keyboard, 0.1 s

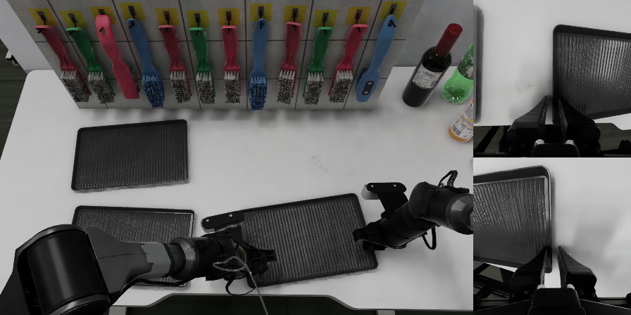R 253 838 229, -21 98 -2, 97 21 11, 18. L -12 837 187, 18 97 15, 97 -20 14, 20. Camera 853, -3 89 46, 100 3 0

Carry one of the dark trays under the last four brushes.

R> d2 e1 L> x1
